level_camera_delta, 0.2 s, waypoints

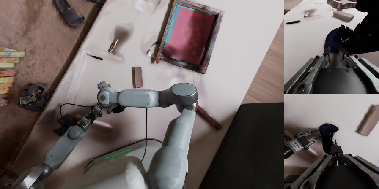R -160 1185 51, -1 100 0, 86 0 51, 0. L -239 1307 39, 53 53 67, 78 1 -62, 25. Camera 1321, 0 100 7, 100 0 0

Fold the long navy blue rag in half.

R494504503500498500500 L500500500500500500499
